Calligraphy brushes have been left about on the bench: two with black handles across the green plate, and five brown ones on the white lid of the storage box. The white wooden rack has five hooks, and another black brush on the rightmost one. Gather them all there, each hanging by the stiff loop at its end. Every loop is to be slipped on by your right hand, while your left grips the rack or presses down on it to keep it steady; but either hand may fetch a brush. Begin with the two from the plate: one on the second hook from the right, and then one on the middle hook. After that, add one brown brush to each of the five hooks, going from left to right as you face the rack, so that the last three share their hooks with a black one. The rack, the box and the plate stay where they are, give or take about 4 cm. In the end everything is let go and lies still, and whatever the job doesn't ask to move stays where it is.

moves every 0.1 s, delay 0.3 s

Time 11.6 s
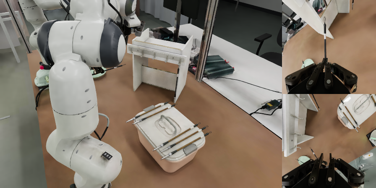C538 R477624489488599502484500401028e465554369 L441669521537582543513542410006e344550562

L516477461501508499493
L523472454500510498493
L533464449497510497493
L539460448496509496493
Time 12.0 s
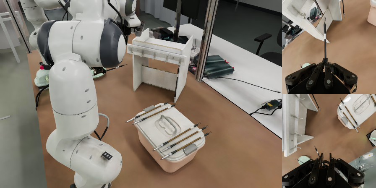C538 R477624489488599502484500401028e465554369 L446663511544581539508540409006e346551561

L544456457494506497493
L546454466492503498493
L533468478494501500493
L520483488497500502493
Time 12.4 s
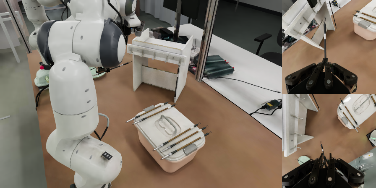C538 R477624489488599502484500401028e465554369 L457651498553579530502535406006e351551561

L507497494499500503493
L500503496501501504493
L498503497501501503493
L498501497501501503493
